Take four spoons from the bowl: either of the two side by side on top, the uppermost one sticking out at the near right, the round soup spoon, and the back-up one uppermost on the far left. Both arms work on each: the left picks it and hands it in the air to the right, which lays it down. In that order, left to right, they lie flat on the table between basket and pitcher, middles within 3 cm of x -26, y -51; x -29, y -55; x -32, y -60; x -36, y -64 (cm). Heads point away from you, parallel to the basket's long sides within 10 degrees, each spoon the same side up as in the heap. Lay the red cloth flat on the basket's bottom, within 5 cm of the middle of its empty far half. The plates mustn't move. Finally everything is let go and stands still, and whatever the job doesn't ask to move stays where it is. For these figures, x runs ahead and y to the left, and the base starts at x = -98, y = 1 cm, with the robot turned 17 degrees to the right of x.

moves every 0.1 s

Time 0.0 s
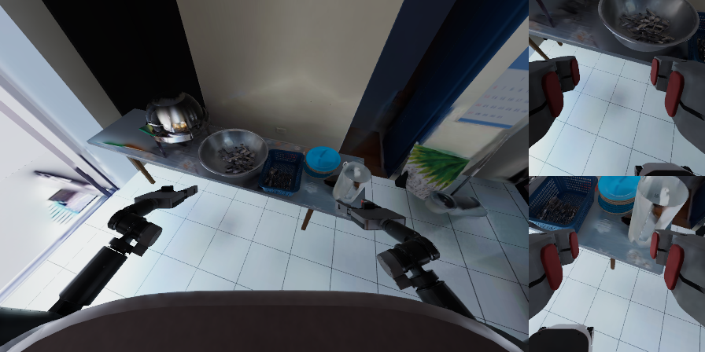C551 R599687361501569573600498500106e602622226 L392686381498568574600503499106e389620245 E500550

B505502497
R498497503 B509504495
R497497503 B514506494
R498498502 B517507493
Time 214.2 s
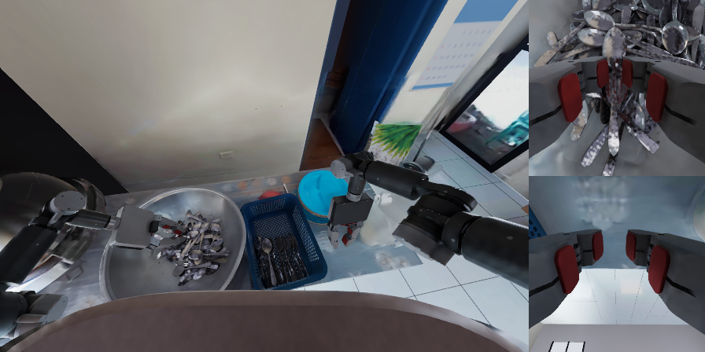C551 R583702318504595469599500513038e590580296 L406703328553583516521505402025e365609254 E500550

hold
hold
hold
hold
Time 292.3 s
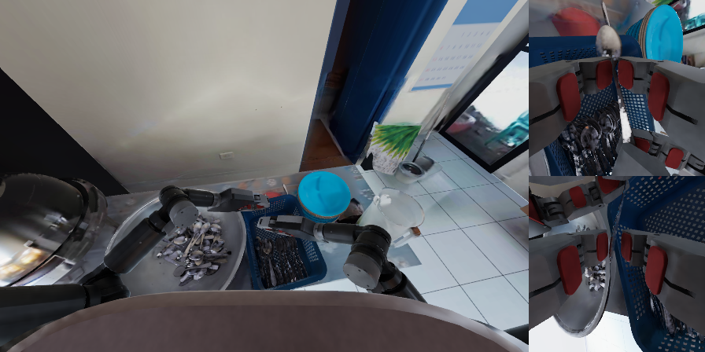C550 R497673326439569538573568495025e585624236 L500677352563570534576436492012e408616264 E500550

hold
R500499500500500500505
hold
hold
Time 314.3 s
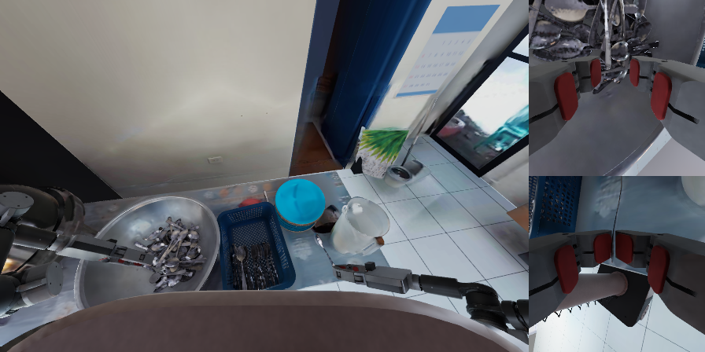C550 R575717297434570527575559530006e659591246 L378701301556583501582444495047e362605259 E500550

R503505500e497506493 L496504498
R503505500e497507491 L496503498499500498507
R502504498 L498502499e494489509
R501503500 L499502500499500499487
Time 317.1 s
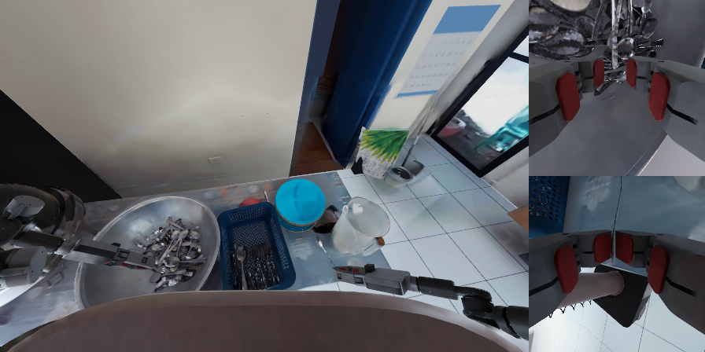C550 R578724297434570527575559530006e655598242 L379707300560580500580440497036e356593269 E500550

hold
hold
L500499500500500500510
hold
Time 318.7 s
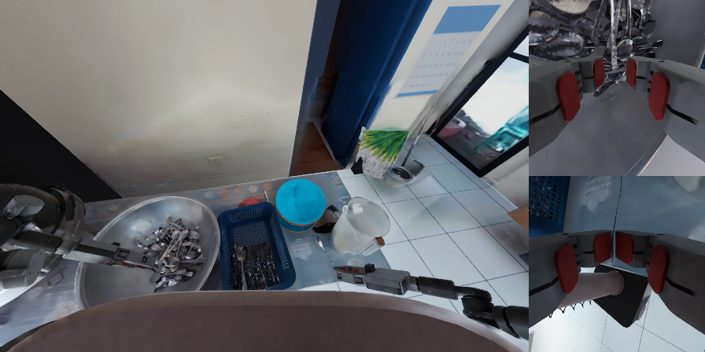C550 R578724297434570528575559530006e655598242 L379707300560580500580440496035e356593269 E500550

Le505503500
Le505503500
L500499500500500500508e505503501
Le505503501
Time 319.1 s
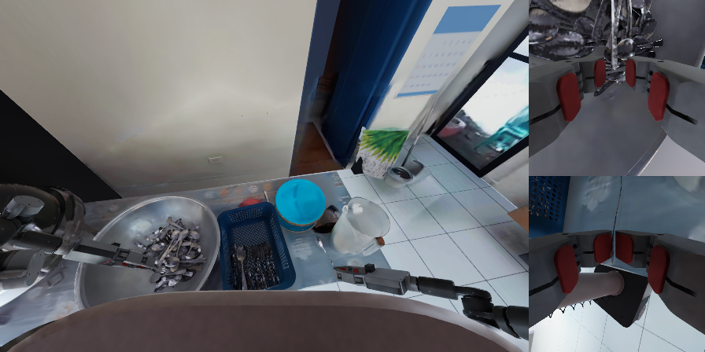C550 R578724297434570528575559530006e655598242 L379707300560580500580440497030e356593269 E500550

Le505503501
L500499501500500500510e505503501
Le505503501
Le505503501
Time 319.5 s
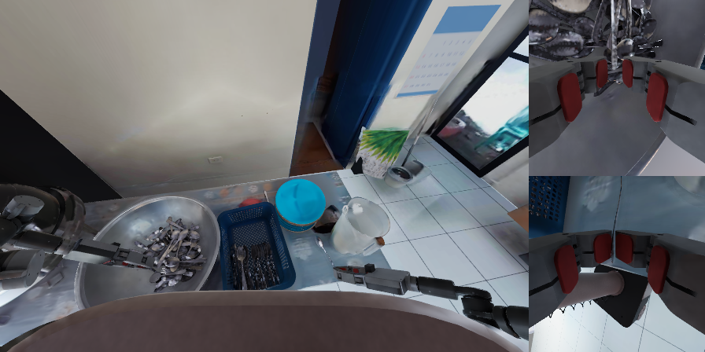C550 R578724297434570528575559530006e655598242 L379707300560580500580440496027e356593269 E500550

L500500500500500500508e505503501
Le505503501
Le505503501
L500499500500500500506e505503501
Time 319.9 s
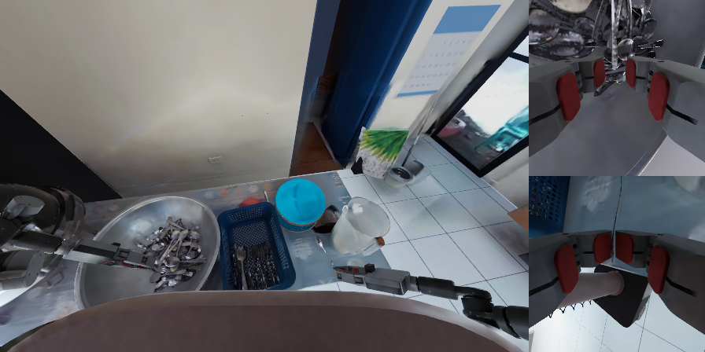C550 R578724297434570528575559530006e655598242 L379707300560580500580440497037e356593269 E500550

L500499500500500500505e505503501
Le505503501
L500500500500500500506e505503501
Le505503501
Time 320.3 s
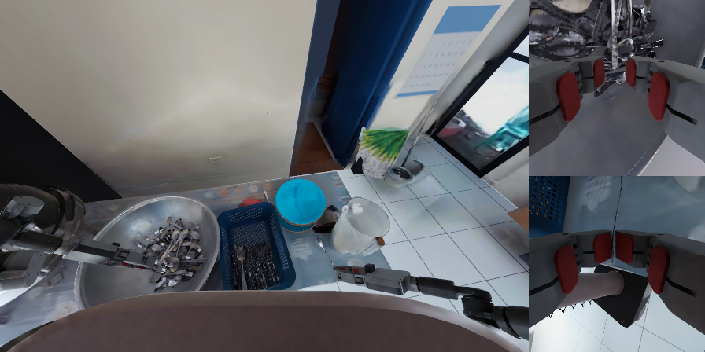C550 R578724297434570528575559530006e655598242 L379707300560580500580440496032e356593269 E500550

Le505503501
L500499500500500500507e505503501
R501500500
R501501500
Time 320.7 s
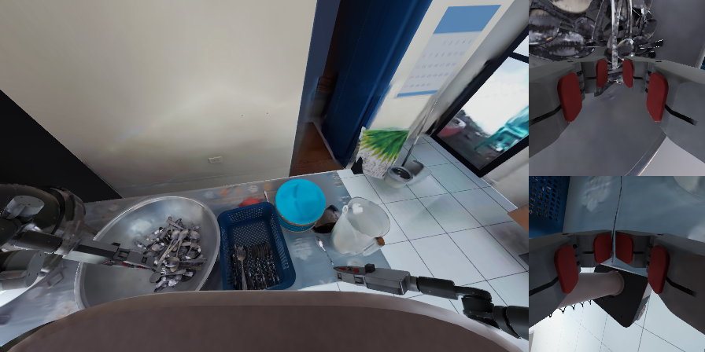C550 R578724297434570528575559530006e655598242 L379707300560580500580440497032e356593269 E500550

R500502500 L500499500500500500506
R500502500
R500502500
R500502500 L500500500500500500506
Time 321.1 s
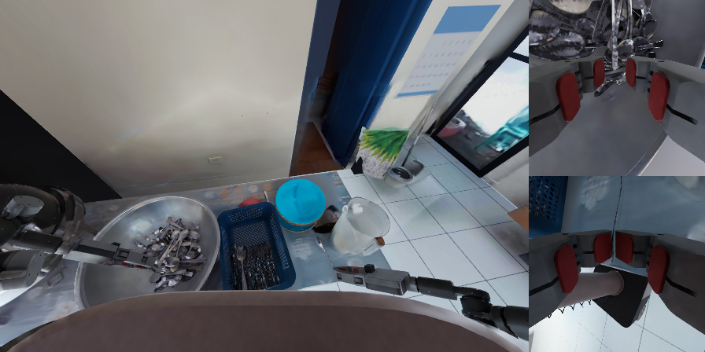C550 R578725297435570527575559530006e655599242 L379707300560580500580440497037e356593269 E500550

R500501501
R500501500
R500502500e497504495
R500502500e497504495 L500499500500500500506
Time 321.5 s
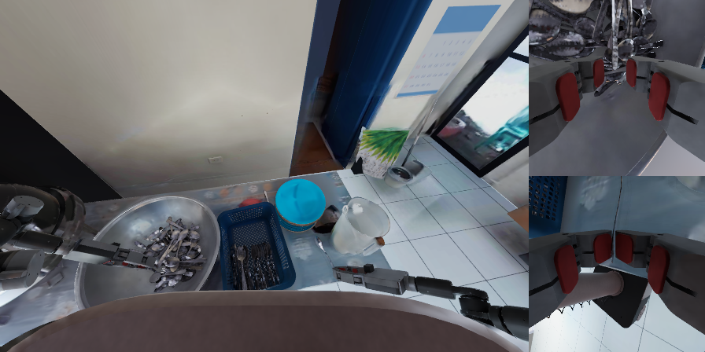C550 R578726298434570527575559530006e654600242 L379707300560580500580440497038e356593269 E500550

R500502500
R500502500
R500502500 L500500501500500500510
R500502500 L500499500
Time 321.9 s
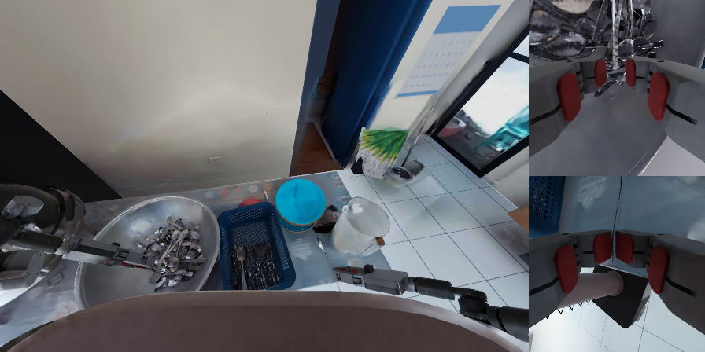C550 R578728298434570528575559530006e653601241 L379707300560580500580440497030e356593269 E500550

hold
L500500500500500500510
R500501500
R500502500
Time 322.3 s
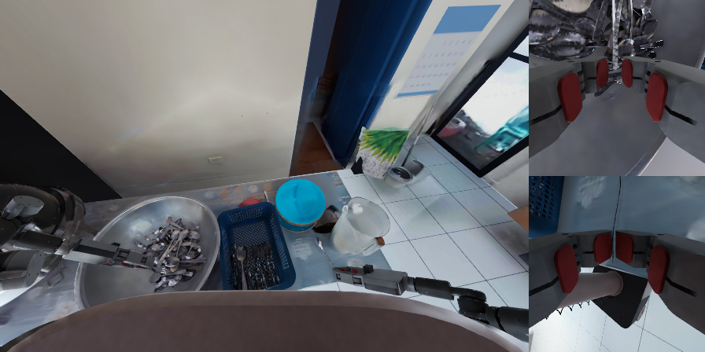C550 R578728298434570528575559530006e652602241 L379707300560580500580440497025e356593269 E500550

R500502500 L500499500500500500510
hold
R500501500
R500502500 L501499500500500500506
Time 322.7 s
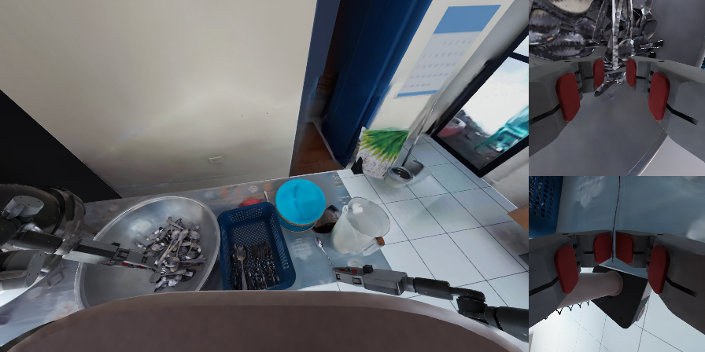C550 R578729298434570528575559530006e652602242 L379707300560580500580440497037e356593269 E500550

R500502500
R500500500
R500500500 L500500500500500500506
R500499500 L500500500500500500506
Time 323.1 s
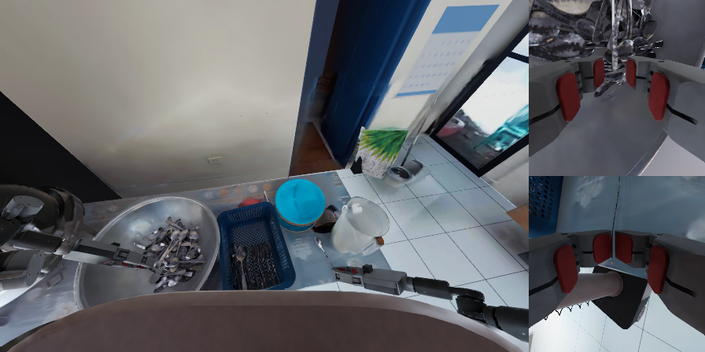C550 R578729298434570528575559530006e652603242 L379707300560580500580440497033e356593269 E500550

R501498500
R501498499 L500499500500500500505
L500499501500500500505
hold
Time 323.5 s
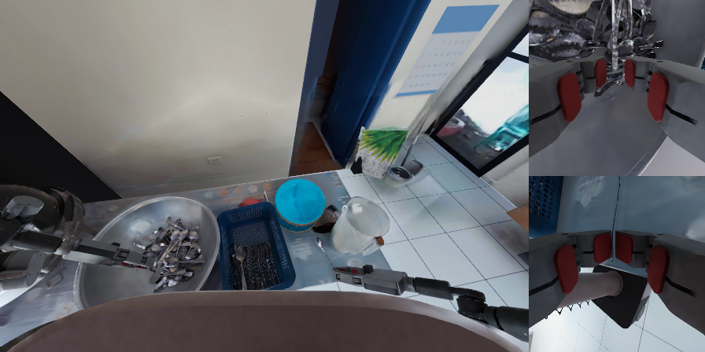C550 R578729298434570527575559530006e652602242 L379707300560580500580440497032e356593269 E500550

hold
L500500500500500500509
hold
hold
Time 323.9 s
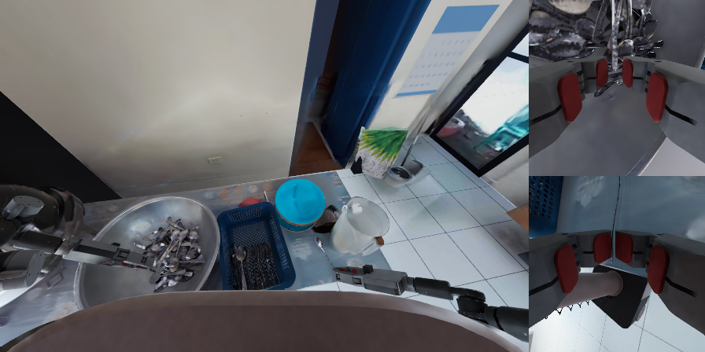C550 R578729298434570527575559530006e652602242 L379707300560580500580440497032e356593269 E500550

L500499500500500500510
hold
hold
L500499500500500500510
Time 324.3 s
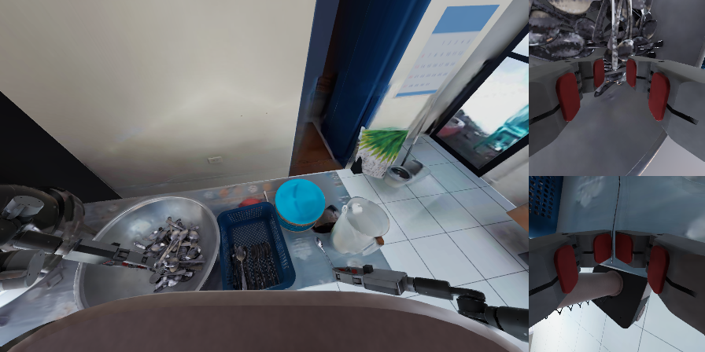C550 R578729298434570527575559530006e652602242 L379707300560580500580440497035e356593269 E500550

hold
hold
L500500500500500500509
hold
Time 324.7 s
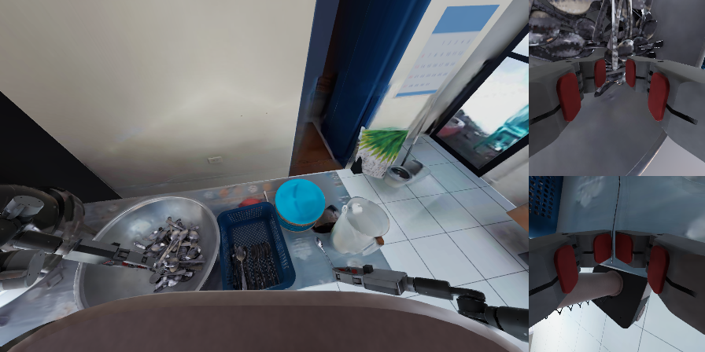C550 R578729298434570527575559530006e652602242 L379707300560580500580440497030e356593269 E500550

hold
L500499500500500500510
hold
hold
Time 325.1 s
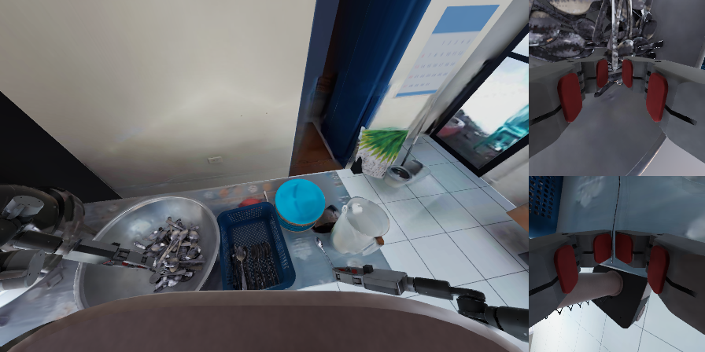C550 R578729298434570527575559530006e652602242 L379707300560580500580440497031e356593269 E500550

L500500499500500500508
hold
hold
L500499500500501500506
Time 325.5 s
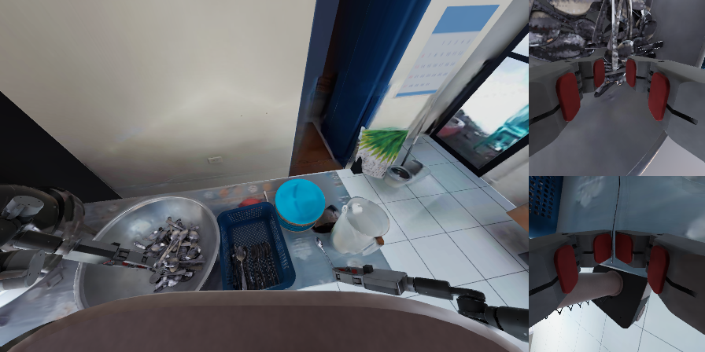C550 R578729298434570527575559530006e652602242 L379707300560580500580440497037e356593269 E500550

hold
hold
L500500500500500500505
L500500500500500500506
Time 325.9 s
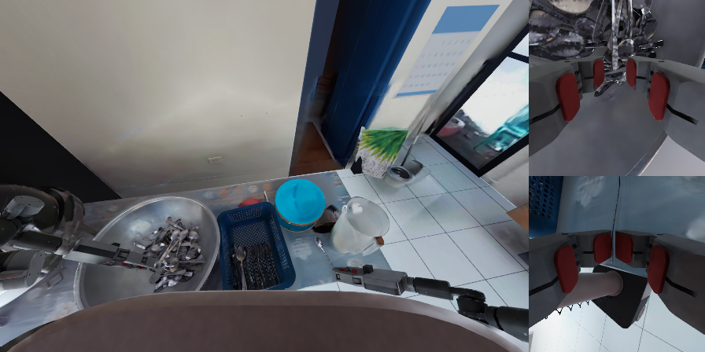C550 R578729298434570527575559530006e652602242 L379707300560580500580440497034e356593269 E500550

hold
L500499500500500500505
L499499500500500500507
hold
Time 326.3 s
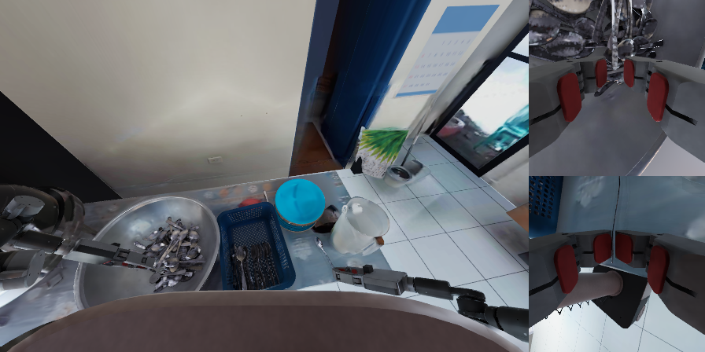C550 R578729298434570527575559530006e652602242 L379707300560580500580440496031e356593269 E500550

hold
L500499500500500500506
hold
hold
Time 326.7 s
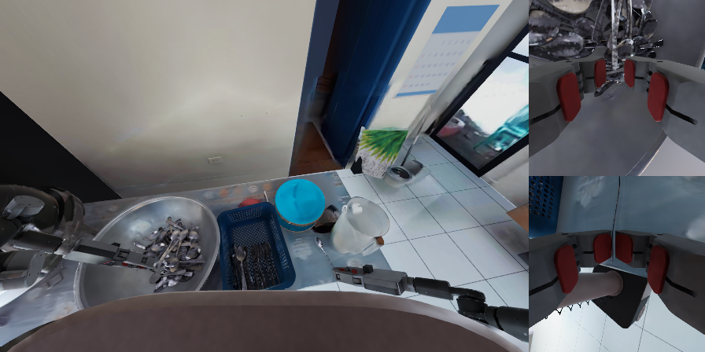C550 R578729298434570527575559530006e652602242 L379707300560580500580440496035e356593269 E500550

L500500500500500500507
hold
hold
L500499500500500500509
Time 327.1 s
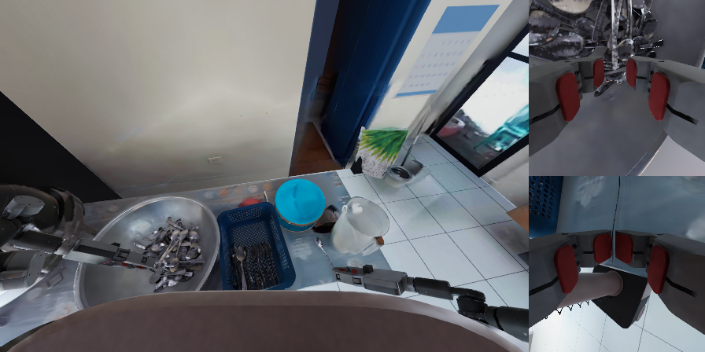C550 R578729298434570527575559530006e652602242 L379707300560580500580440496036e356593269 E500550

hold
R500498500500500500511
R500496499500500500511 L500499500500500500510
R500496499503500492510
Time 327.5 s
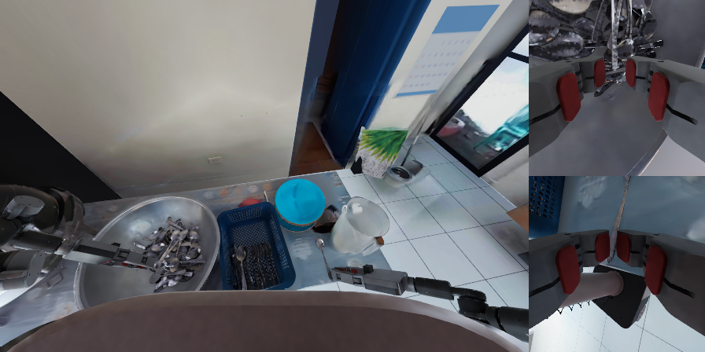C550 R578728298436572528577556530016e652602239 L379707300560580500580440497031e356593269 E500550

R500498498506500485506
R499497496506500484509 L500500500500500500507
R494494497506500485506
R497497498507500484509
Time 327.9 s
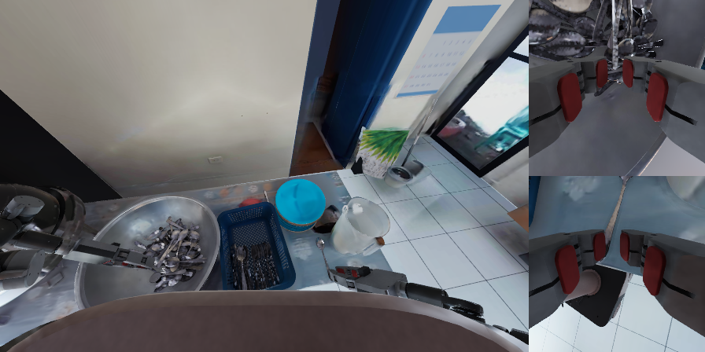C550 R579727297456582536588532536029e650603223 L379707300560580500580440496032e356593269 E500550

R494497499507500485507 L500499500500500500507
R495499500507501485500
R498502500506501484500
R497500499503501491500 L500500500500500500505
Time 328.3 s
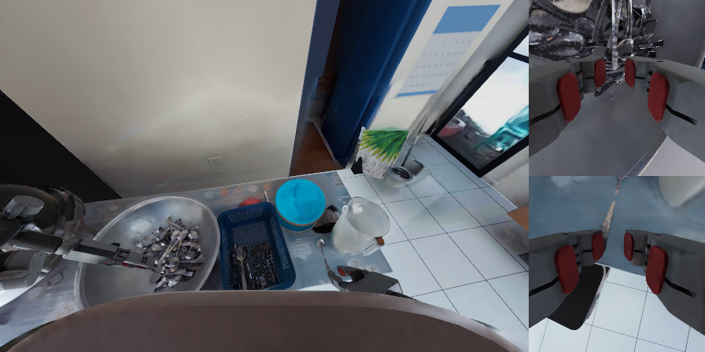C550 R579728297475587543593508537035e638610211 L379707300560580500580440496033e356593269 E500550

R497498500 L500500500500500500505
R499489501
R497479502499501500500
R492474503497502499500 L500499500500500500507
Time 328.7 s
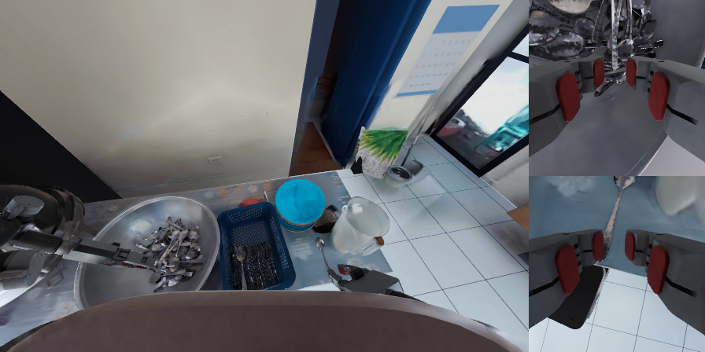C550 R578723297478588543593506535036e638611211 L379707300560580500580440496036e356593269 E500550

R489471505496502499500
R484466510495503499500
R481465511494505498500 L500500501500500500509
R485477509497503500500
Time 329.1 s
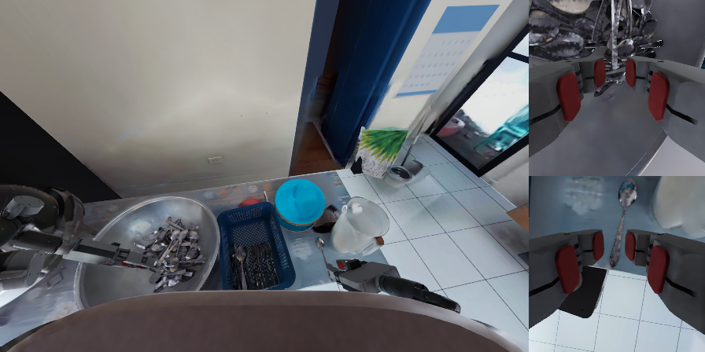C550 R572710300483591537595506530033e634616220 L379707300560580500580440496030e356593269 E500550

R493493505
L500499500500500500509
hold
hold
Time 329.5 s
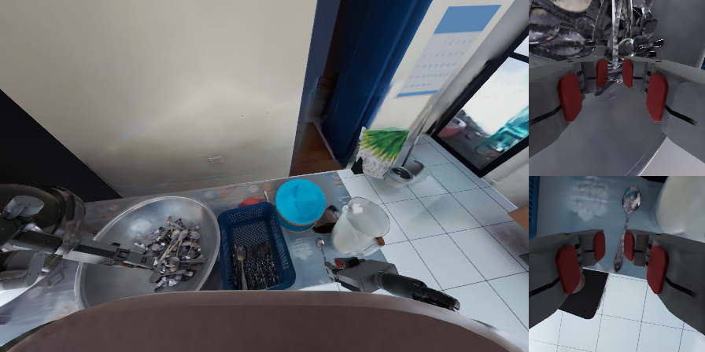C550 R571709301482591537595507529033e634617221 L379707300560580500580440496027e356593269 E500550

L500499500500500500506
R500500499500500500506
hold
L500500500500500500506
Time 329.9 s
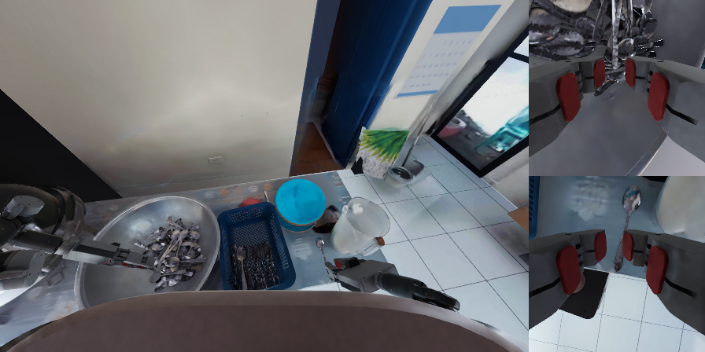C550 R571709301482591537595507529033e634617221 L379707300560580500580440496036e356593269 E500550

R500499500500500500507
hold
L500499500500500500506
R500500500500500500506 L500499500500500500506
